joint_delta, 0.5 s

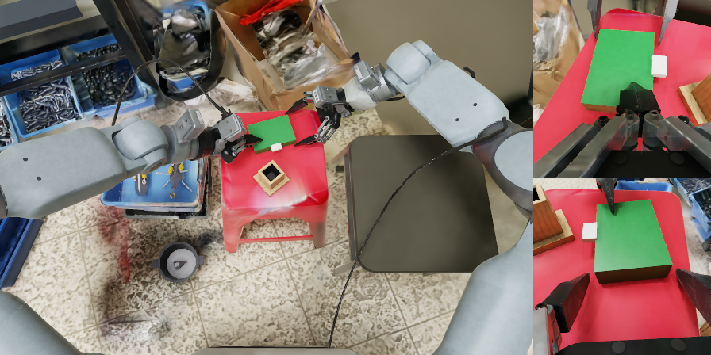R joints 36 62 -104 56 83 20 -70, 554 -47 428, -18 79 -59, 98 22 0, 84. L joints 119 51 -59 -104 -96 -3 17, 517 29 448, 31 -71 -63, -92 -39 -1, 0. Camera 154 3 1285, 31 1 -95, 0 -100 -1

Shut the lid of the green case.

R542467503489513479439501 L425464515476498545542550
